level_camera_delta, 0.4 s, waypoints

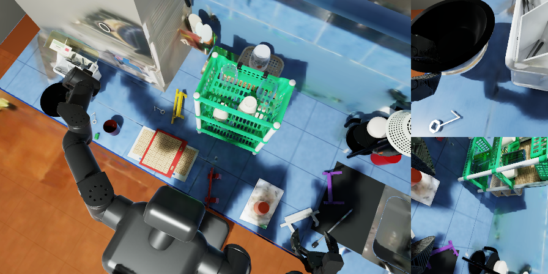R 388 1065 -45, 9 58 81, 99 0 -11, 95. L -689 1334 544, -49 87 2, 83 47 -28, 15. Camera 1435, 0 96 27, 100 0 0

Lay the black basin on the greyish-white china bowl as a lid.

L499501499500500501521
